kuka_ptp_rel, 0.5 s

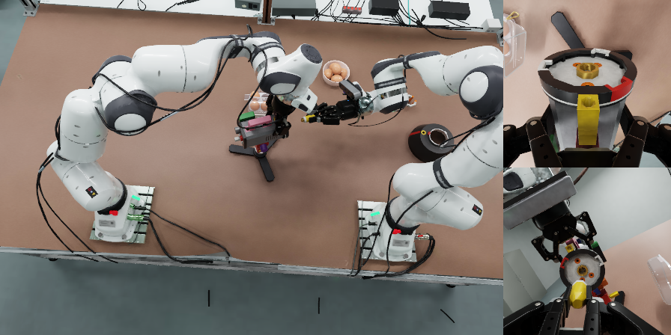R joints -31 23 42 -142 73 100 -127, 317 -183 214, -33 94 1, 81 29 -50, 22. L joints -44 30 -26 -83 11 96 -4, 266 -38 234, -12 24 -96, -93 -37 2, 75. Camera -302 10 1276, 36 1 -93, 6 -100 1

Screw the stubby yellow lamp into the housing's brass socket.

R: PTP_REL {A1 1.62, A2 1.37, A3 2.37, A4 0.63, A5 1.65, A6 2.44, A7 0.15}
R: GRIP(0.0)
L: PTP_REL {A1 0.01, A2 0.01, A3 -0.02, A4 0.01, A5 0.03, A6 -0.02, A7 0.08}
L: GRIP(34.5)
